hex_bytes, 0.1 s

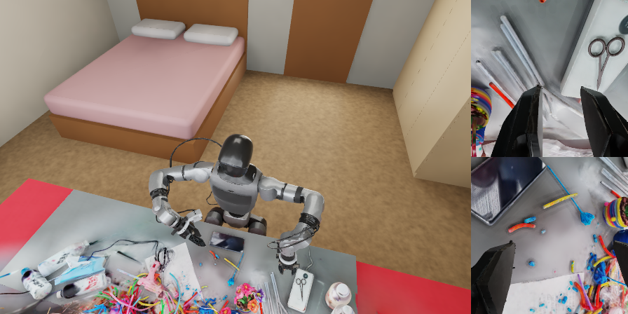R -139 996 514, 69 70 -19, 33 -53 -78, 78. L 194 1015 388, 8 97 -22, 97 -12 -21, 30. Camera 1141, 0 71 70, 100 0 0

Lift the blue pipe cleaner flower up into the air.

8008008008008008000008057E67F48008008009EE
